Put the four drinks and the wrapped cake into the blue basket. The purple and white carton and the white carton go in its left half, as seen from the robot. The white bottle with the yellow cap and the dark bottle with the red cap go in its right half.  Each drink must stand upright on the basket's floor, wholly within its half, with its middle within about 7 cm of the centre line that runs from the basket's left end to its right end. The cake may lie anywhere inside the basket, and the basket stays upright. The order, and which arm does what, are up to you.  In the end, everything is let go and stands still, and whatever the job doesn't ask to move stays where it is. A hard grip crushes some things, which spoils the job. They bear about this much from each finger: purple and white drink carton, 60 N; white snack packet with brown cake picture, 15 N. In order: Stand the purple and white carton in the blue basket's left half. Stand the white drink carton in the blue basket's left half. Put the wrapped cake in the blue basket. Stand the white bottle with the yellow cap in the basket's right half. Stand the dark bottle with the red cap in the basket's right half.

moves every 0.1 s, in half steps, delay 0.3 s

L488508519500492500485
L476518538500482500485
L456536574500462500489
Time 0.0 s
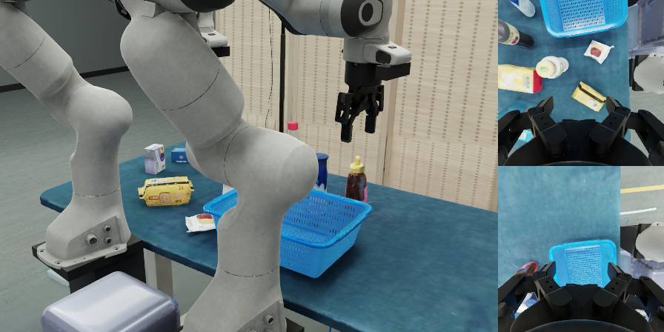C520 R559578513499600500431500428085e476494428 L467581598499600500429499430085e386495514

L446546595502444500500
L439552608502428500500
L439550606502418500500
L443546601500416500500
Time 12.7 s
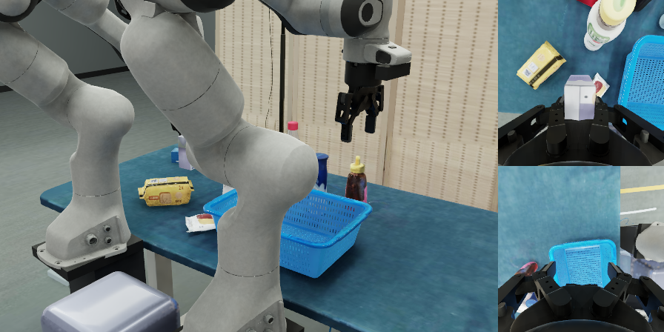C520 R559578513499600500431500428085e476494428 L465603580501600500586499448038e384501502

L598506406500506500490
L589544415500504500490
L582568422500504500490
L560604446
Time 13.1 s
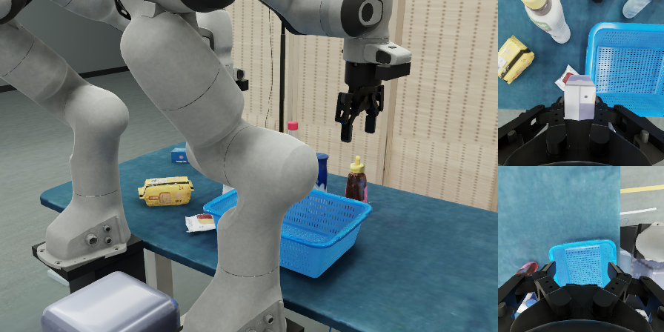C520 R559578513499600500431500428085e476494428 L484599559501600500583500444038e384498506

L546620462498502500490
L523618488
L514604497
L508570503
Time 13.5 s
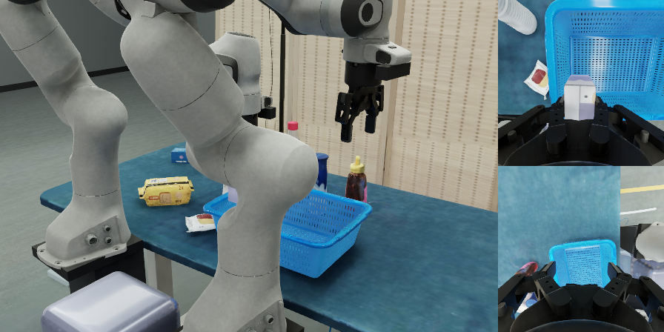C520 R559578513499600500431500428085e476494428 L498616544500600500581500441038e401491517

L504548500
L504528500
L504526500
L504516498
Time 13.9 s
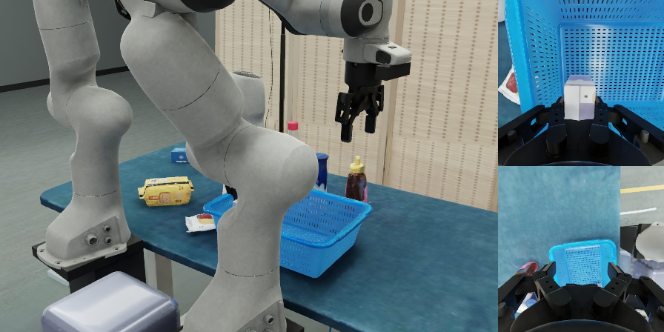C520 R559578513499600500431500428085e476494428 L500635543500600499581500441038e423488531

L504506500
hold
hold
hold
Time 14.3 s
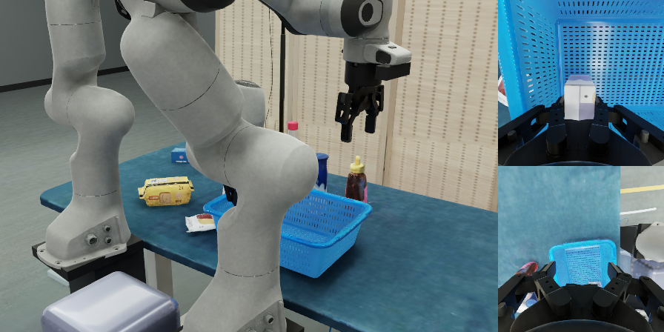C520 R559578513499600500431500428085e476494428 L500639543500600499581500441038e428488536

hold
hold
hold
hold
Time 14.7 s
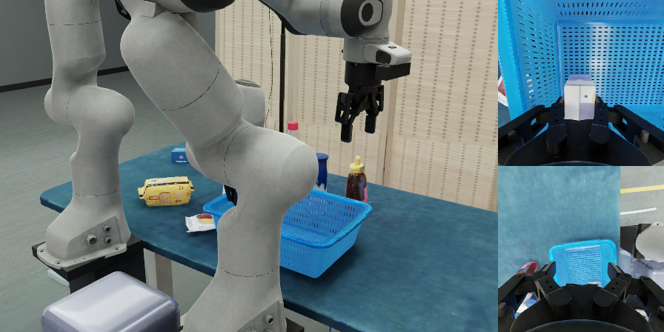C520 R559578513499600500431500428085e476494428 L501639543500600499581500441038e428488536

L500502500500500500520
L500502500500500500520
L500500500500500500520
L500496500500500500513
L500474500
L498450500
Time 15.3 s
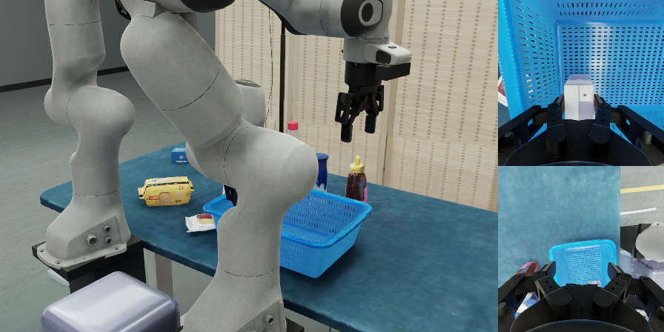C520 R559578513499600500431500428085e476494428 L501639543500600499581499441050e427488535

L502408504500504500500
L505386511
L519372532498508504500
L527378547497514506500
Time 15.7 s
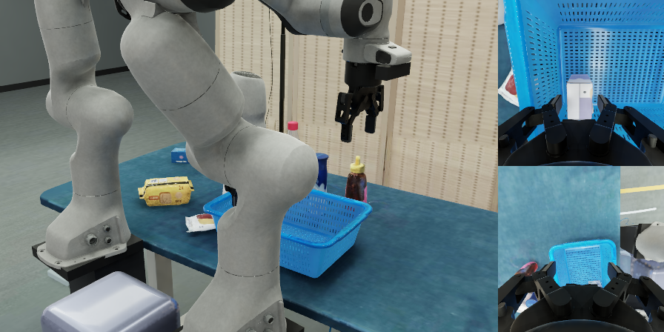C520 R559578513499600500431500428085e476494428 L501631543501600500581500441058e420488528

L547396573495516506500
L555410588497518506500
L566434599497520508500
L574446602495520508500
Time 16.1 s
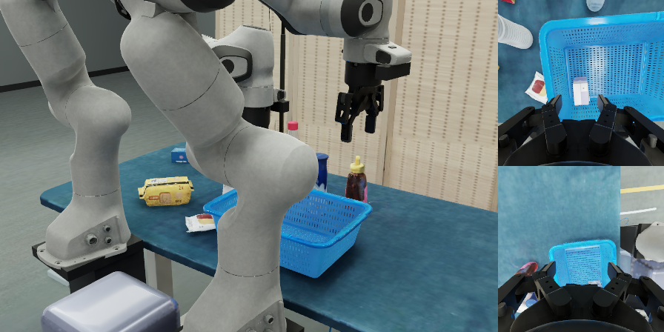C520 R559578513499600500431500428085e476494428 L506606551499600499576500435058e407489518

L577464608495520508500
L577472612495522508500
L579476613495522508500
L579474613495522508500
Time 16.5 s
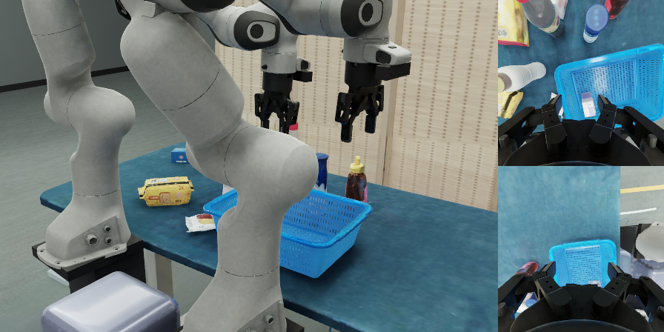C520 R559578513499600500431500428085e476494428 L520592572495600497566501424058e418488532

L579480615495520508500
L579486613495520508500
L577512612495518506500
L573534612497516506500
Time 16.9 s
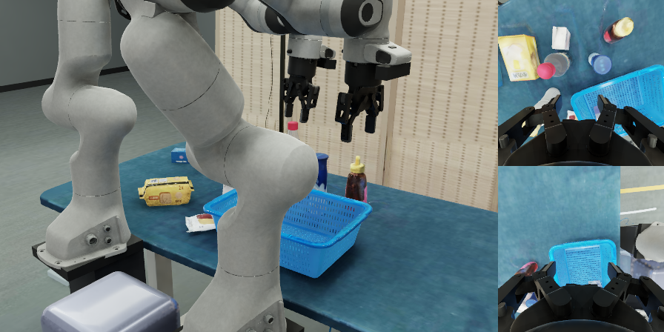C520 R559578513499600500431500428085e476494428 L536587595490599495552501415058e435492555

L552578586497514506500
L532604562497512506500
L507618527500506502500
L495614512
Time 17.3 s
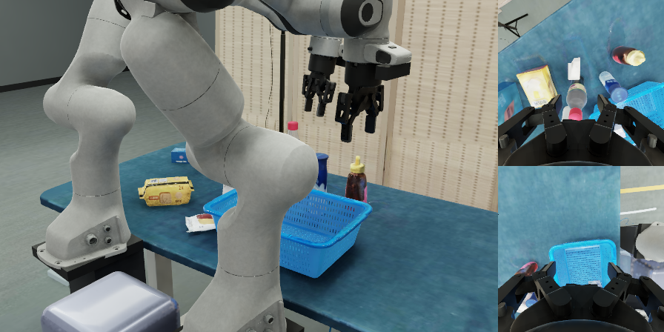C520 R559578513499600500431500428085e476494428 L550592618486599493541500409058e450506575

L488584497
L492558495
L498522500
L498508500
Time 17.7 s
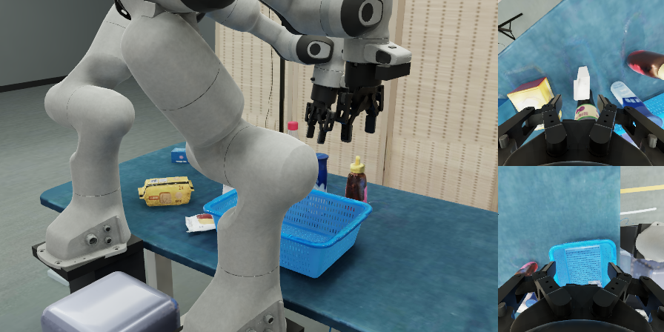C520 R559578513499600500431500428085e476494428 L552615624484598493538499407058e457516582

L500502500
hold
L500504500
L500504500
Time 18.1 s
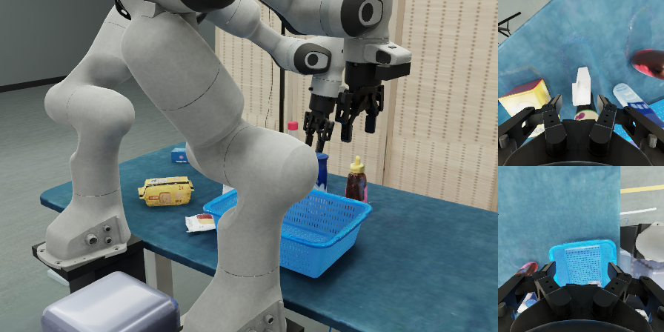C520 R559578513499600500431500428085e476494428 L551619623484599493538499407058e457517582

hold
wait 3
L499516494500502500512
L497532488500504500512
L495554487500506500508
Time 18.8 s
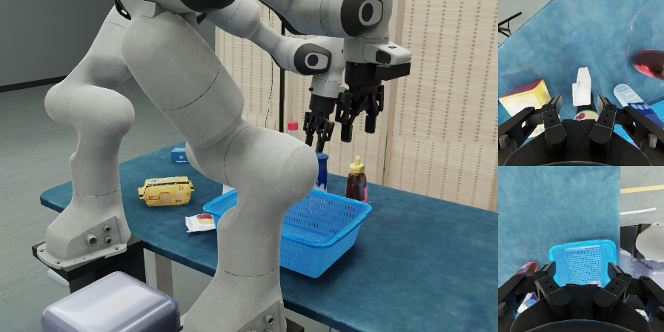C520 R559578513499600500431500428085e476494428 L551620623484599493538500407058e457517582

L493562493500506500500
L492548499
L494532499
L498518500
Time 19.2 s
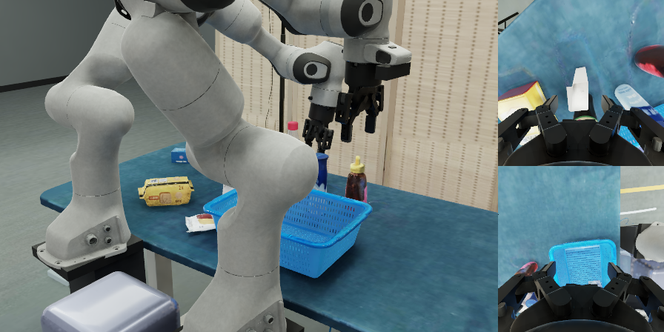C520 R559578513499600500431500428085e476494428 L550627621484598494535500406070e458518582

L498520498
L498514498
hold
L500496502
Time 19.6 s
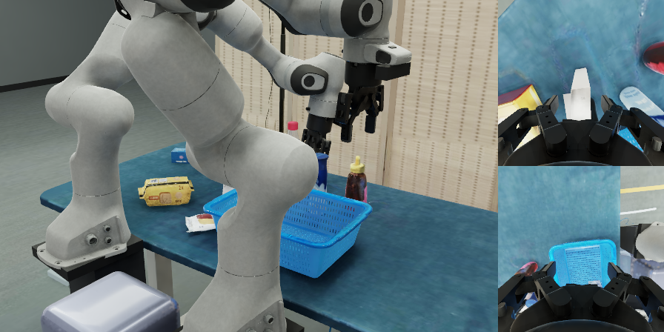C520 R559578513499600500431500428085e476494428 L549634621484598494534500406070e459520584

hold
hold
hold
hold
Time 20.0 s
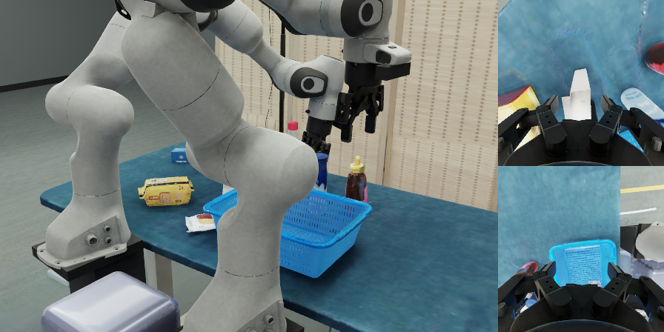C520 R559578513499600500431500428085e476494428 L549636621484599494534500406070e459520584

L500500500498500500460
L500502500500500500460
L500502500500500500460
L502502498500500500460
L502500500500500500460
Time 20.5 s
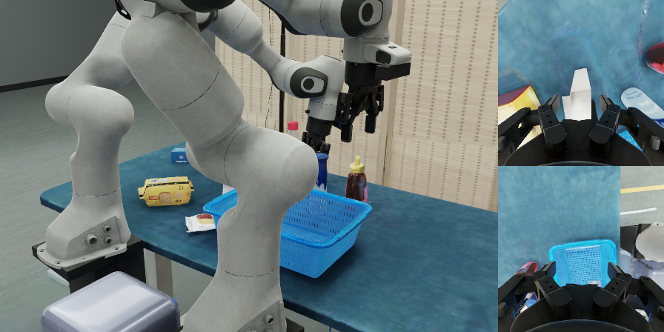C520 R559578513499600500431500428085e476494428 L549636621484598494534500406061e459520584

L500500500500500500463
L500492500500500498470
L500484500500500498470
L500466500500500500470
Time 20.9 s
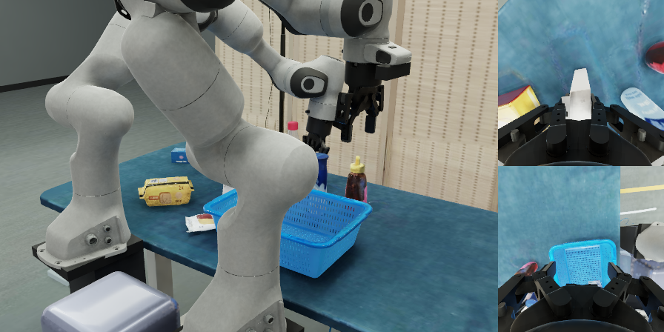C520 R559578513499600500431500428085e476494428 L549636621484598494534500406030e459520584

L498452500
L498456498
L498468498
L498488498
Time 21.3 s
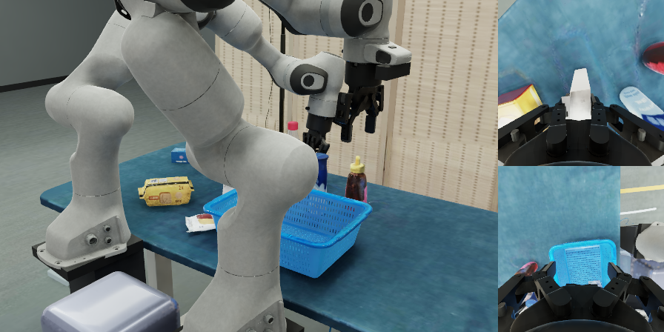C520 R559578513499600500431500428085e476494428 L549632621484599494534500406030e458519583

L498494500
L500496500
L500496500
L500496498
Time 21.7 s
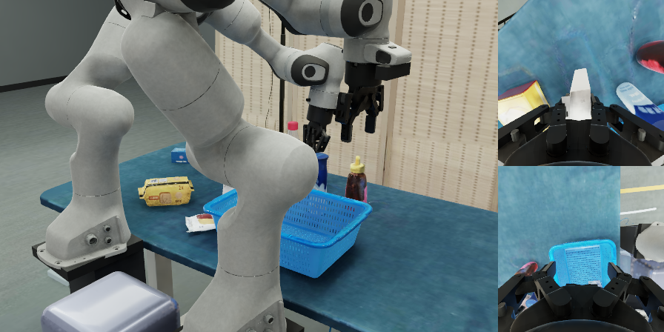C520 R559578513499600500431500428085e476494428 L549627621484598494534500406030e457517582

L500496498
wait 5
L500476500
L498454500
L498408502
L498384500
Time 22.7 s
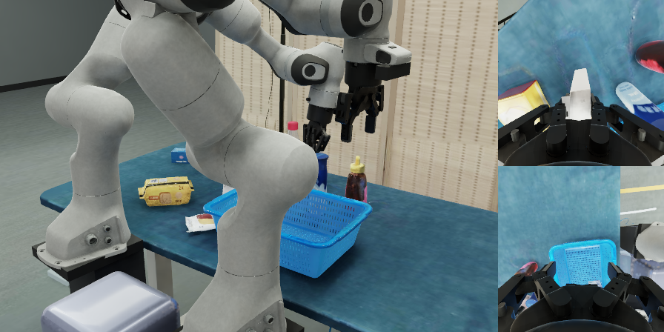C520 R559578513499600500431500428085e476494428 L549626621484598494534500406030e457515581

L500364500
L498362500
L498364498
L496364496
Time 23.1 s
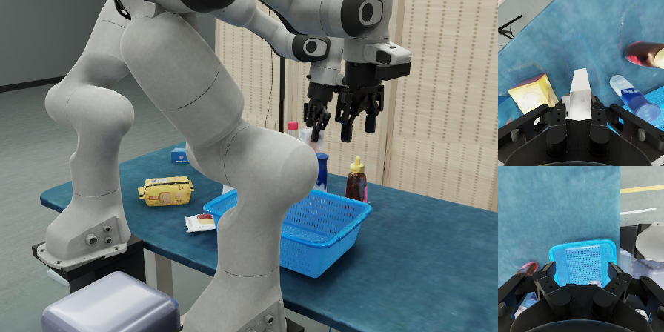C520 R559578513499600500431500428085e476494428 L549606621484599494534500406030e454510577

L486374476
L476384461
L459434433500492500490
L446476414500484498490
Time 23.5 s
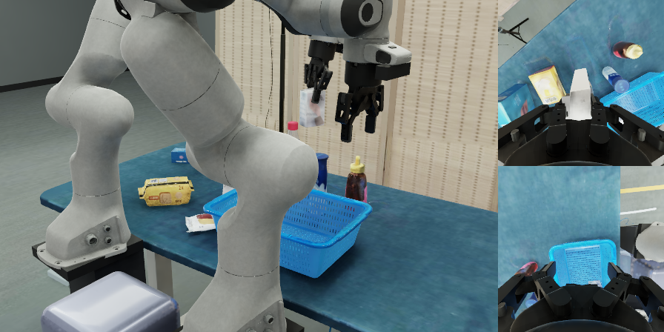C520 R559578513499600500431500428085e476494428 L548577620484599494534500406030e450504572

L436538399500474498490
L434564399502468498490
L438584403502466498490
L441588406500462498490
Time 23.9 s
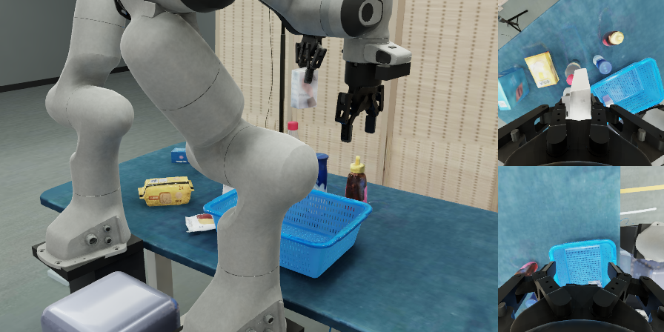C520 R559578513499600500431500428085e476494428 L539565605484598492541499409030e440496561

L445592410500462498490
L446594414500464498490
L454604423502468498490
L457610427502470498490
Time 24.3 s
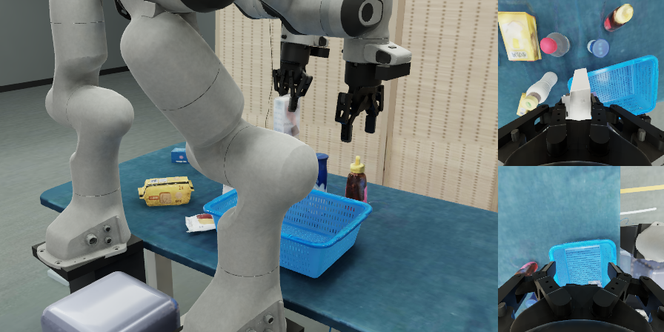C520 R559578513499600500431500428085e476494428 L526581584487598488564499423030e428489546

L466620440500482498490
L473626451500492498490
L485620472
L495614485
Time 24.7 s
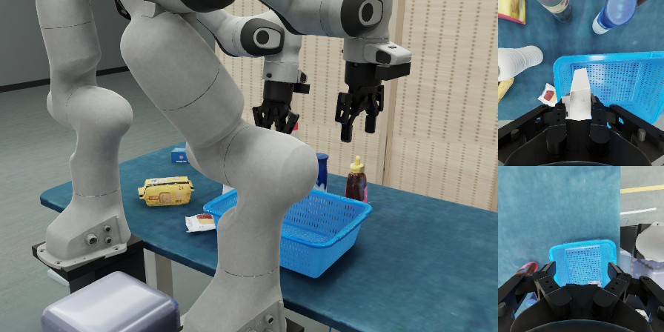C520 R559578513499600500431500428085e476494428 L515603568489598486579500439030e423487539

L502578498
L504552502
L504528504
L502526502
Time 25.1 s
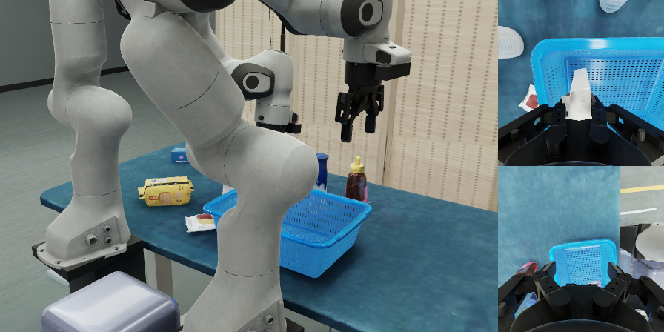C520 R559578513499600500431500428085e476494428 L512627562490598485580499441030e430489545

L502518500
L502506502
L502498502
hold
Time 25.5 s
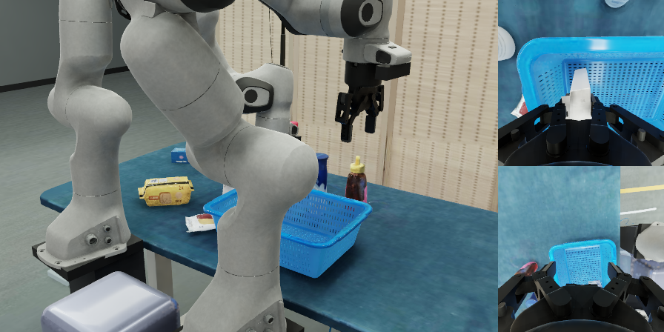C520 R559578513499600500431500428085e476494428 L512634562490598485580499441030e435491550

hold
hold
L500502502502500500524
L500502500500500500524
L502498500500500500524
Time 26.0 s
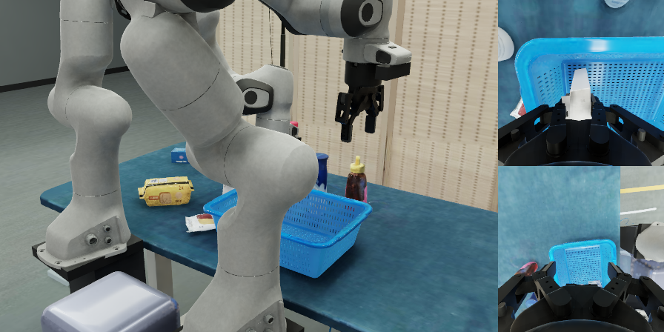C520 R559578513499600500431500428085e476494428 L512634562490598485580499441030e435491550

L502496500500500500516
L500474500500500500507
L498456500
L492416503
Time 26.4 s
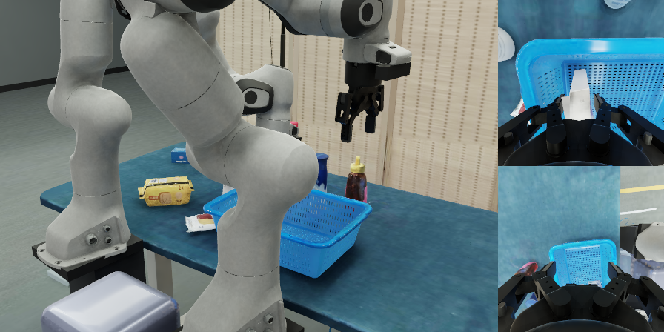C520 R559578513499600500431500428085e476494428 L512634562490599486581499441050e435491549

L487394505
L470380519500500500500
L457382532502500498500
L434400552
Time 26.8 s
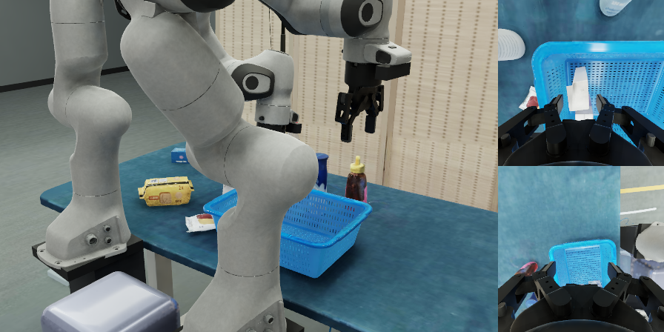C520 R559578513499600500431500428085e476494428 L512622563491599486581499441054e427489542

L421414560502500498500
R483502512500498500500 L410438571502500498500
R465506527500494498500 L406454577504500496500
R432510551500486496500 L399472580504500496500
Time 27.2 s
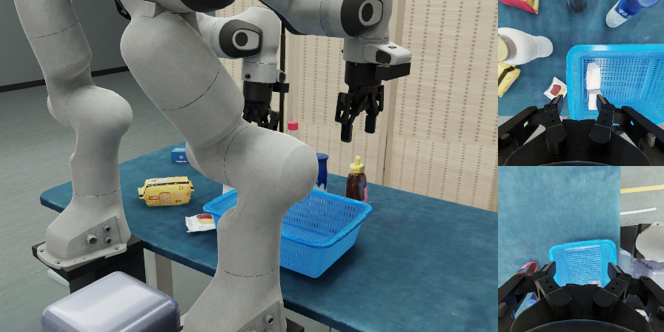C520 R559578513499600500431500428085e476494428 L502598571492599488581499441054e410487527

R415514566503482494500 L395480584504502496500
R400516578503478492500 L395484584506502497500
R397518580503474490500 L397486584506500497500
R395518580501470490500 L397486584
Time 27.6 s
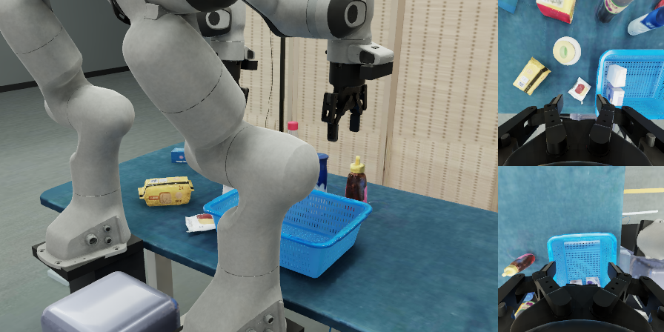C520 R550580520501600501437501422085e476495427 L482588587495599491581499441054e399490518

R397520582501466490500 L397488584504502498500
R399518584501464490500 L399486586504502498500
R399516584499464488500 L399484584506500497500
R397516582497464488500 L399484584
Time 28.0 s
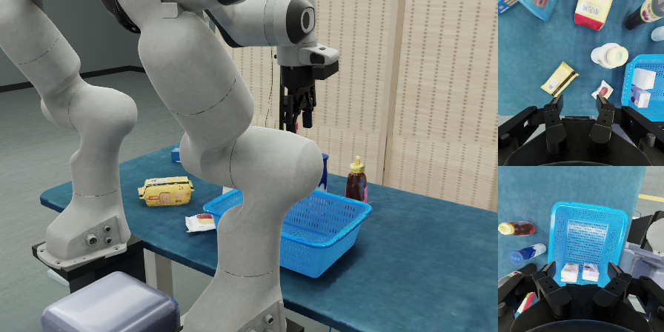C520 R528583537508600503456506411085e479494427 L461585605497600495581499441054e395492513

R399516584497464486500 L399486586504500498500
R399518584497464488500 L409488581
R399516584497464488500 L416488574502502498500
R401526582495468487500 L440492552
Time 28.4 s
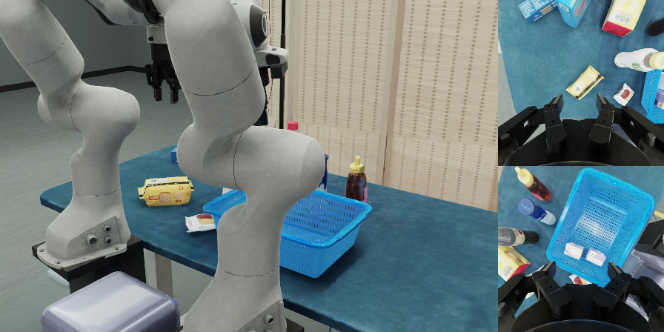C520 R506587554515599505483508402085e483491436 L439581622500600498581499441054e396492514

R405536581495470485500 L460494536
R429576565495472487500 L487500513
R449604551495474489500 L494502503
R477628530495478491500 L498502500
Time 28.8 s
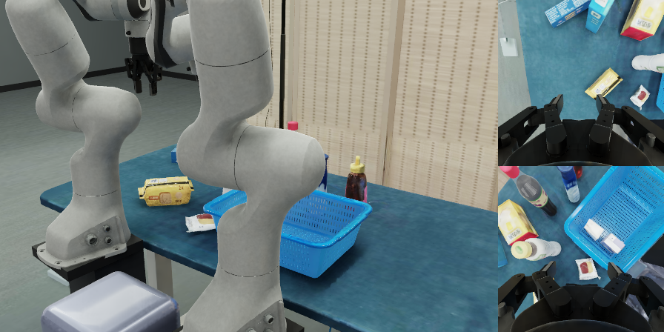C520 R484591570523597508511506401085e488488455 L424579635501600499581499441054e398489521

R482630522497480492500
R480626496501490494500
R470624477
R466602454
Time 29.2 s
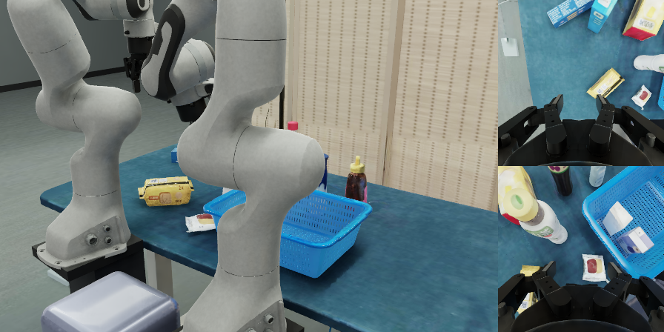C520 R474613578528596508529500404085e497491479 L423579636501600499581499441054e399489522

R467586446
R476556457
R483538472
R495514493
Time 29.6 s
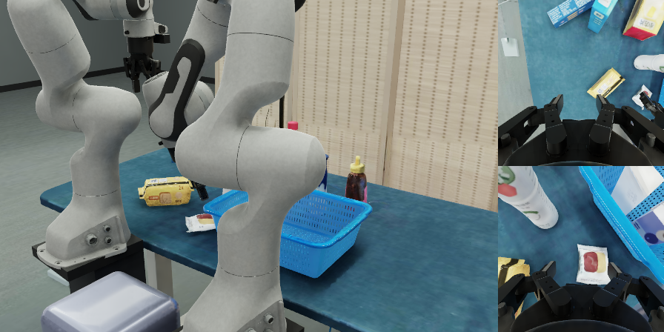C520 R469637571530595509532499405085e502498496 L423579637501600499581499441054e399489522

R498506500
hold
hold
R501520492
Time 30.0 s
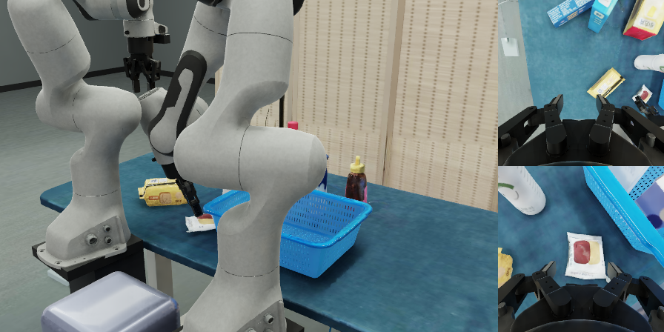C520 R466644566530595509532499405085e501500499 L423579636500600499581499441054e399489522

R502536484500498500500
R507550489
R512546503
R511534511
R506528505
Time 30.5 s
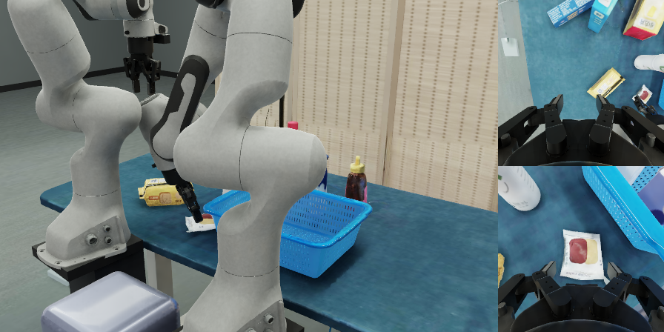C520 R466648563530595509532499405085e501502501 L423579636500600499581499441054e399489522

R500514502
R500504502
hold
hold
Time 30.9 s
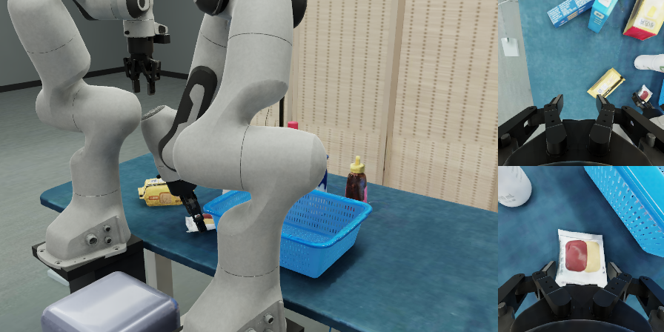C520 R468655564530595509532499405085e502505506 L423579637500600499581499441054e399489522

hold
R500502500500500502487
R500502500500500502487
R500502500500500500490
R502500496
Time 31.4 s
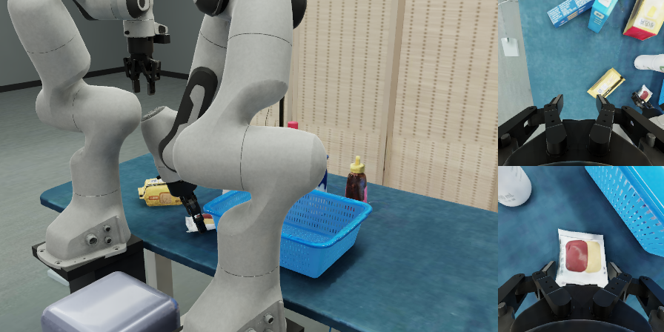C520 R468655564530595510532500405084e502506507 L423579637500600499581499441054e399489522

R498492498
R496484500
R490468495
R489458493
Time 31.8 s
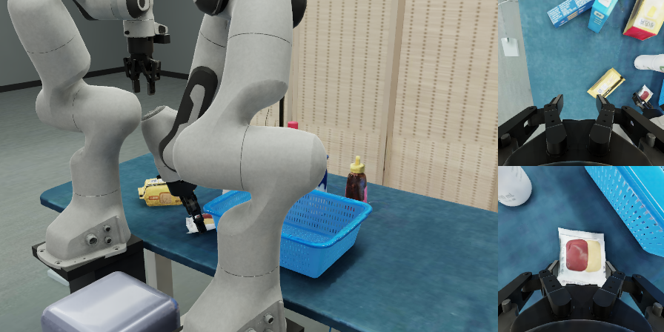C520 R468655564529595510533500405072e502505506 L423579637500600499581499441054e399489522

R491462493
R494470495
R498488496
R500496496
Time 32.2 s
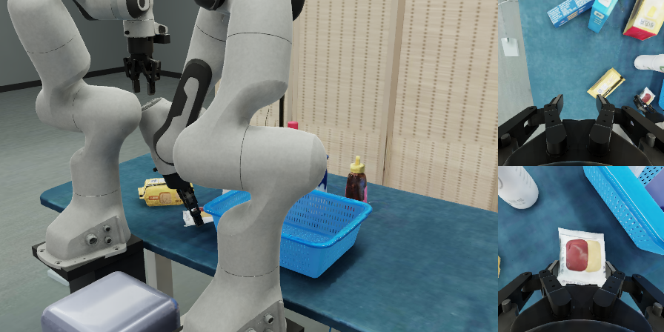C520 R466649564529595510533500405072e501502502 L423579637500600499581499441054e399489522

hold
hold
hold
hold
